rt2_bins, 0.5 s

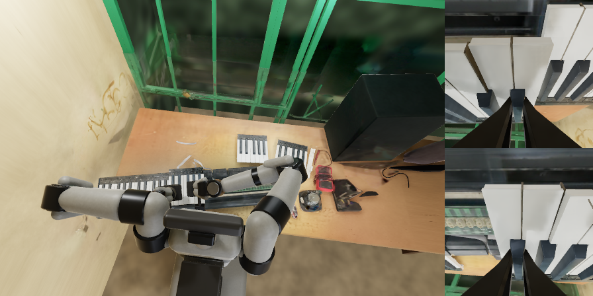R 256 78 115, 34 6 -94, -19 98 -1, 11. L 228 200 115, 44 9 -89, -20 98 0, 11. Camera -112 -42 1230, 47 3 -88, 11 -99 2

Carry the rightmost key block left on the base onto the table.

0 149 121 134 128 129 128 255 150 121 134 128 128 128 255
